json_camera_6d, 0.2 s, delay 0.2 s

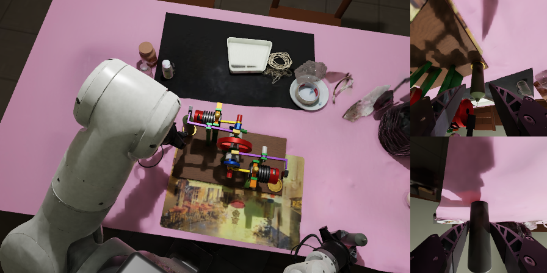R 447 318 851, 76 -13 64, -40 -87 29, 37. L -83 -29 899, 35 -14 92, -77 -60 20, 46. Camera 960, 0 -33 -95
{"right": {"position": [0.447, 0.318, 0.851], "rotation": [-0.515, 0.479, 0.711, -0.401, -0.868, 0.294], "gripper": 0.037}, "left": {"position": [-0.083, -0.029, 0.899], "rotation": [-0.528, 0.785, 0.324, -0.772, -0.603, 0.203], "gripper": 0.046}}

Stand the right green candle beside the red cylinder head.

{"right": {"position": [0.448, 0.313, 0.842], "rotation": [-0.514, 0.477, 0.713, -0.401, -0.868, 0.292], "gripper": 0.000}, "left": {"position": [-0.083, -0.029, 0.899], "rotation": [-0.528, 0.785, 0.324, -0.771, -0.603, 0.203], "gripper": 0.046}}
